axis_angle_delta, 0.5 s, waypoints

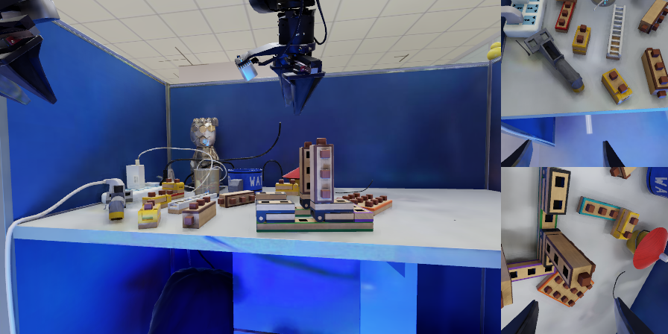R 376 -101 221, 50 -5 -87, 86 16 49, 49. L 263 275 212, 75 -17 -64, -22 -98 0, 45. Camera -54 -23 124, 100 1 -4, 1 -100 -1

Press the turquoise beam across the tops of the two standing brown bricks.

right position: 5.5 1.2 -2.1; rotation: 0.49 -0.06 -0.87 35.8; gripper: 5.0
left position: 0.0 0.0 0.0; rotation: 0.64 -0.08 0.76 0.1; gripper: 4.6
